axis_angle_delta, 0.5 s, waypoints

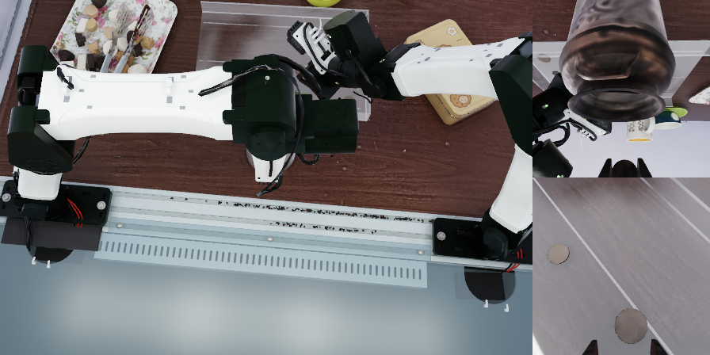R 312 -48 25, 39 52 -76, 81 -58 2, 35. L 143 16 202, 61 2 -79, -5 100 -1, 17. Camera -166 5 817, 30 1 -95, 9 -100 2

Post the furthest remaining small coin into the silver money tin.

right position: 1.4 0.9 0.1; rotation: 0.91 -0.34 -0.26 4.3; gripper: 3.5
left position: -0.9 -0.5 -0.9; rotation: 0.22 -0.60 -0.77 4.5; gripper: 1.3
